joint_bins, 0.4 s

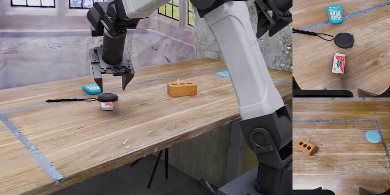R joints 0 72 71 -42 -1 0, 333 -251 220, 73 0 -68, 0 -100 0, 74. L joints 5 118 95 -30 19 21, 505 259 85, 60 -27 -76, -38 -93 3, 61. Camera -214 717 321, 74 -60 -30, -63 -78 0

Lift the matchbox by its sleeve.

128 128 128 128 128 128 254 131 149 141 133 139 139 209
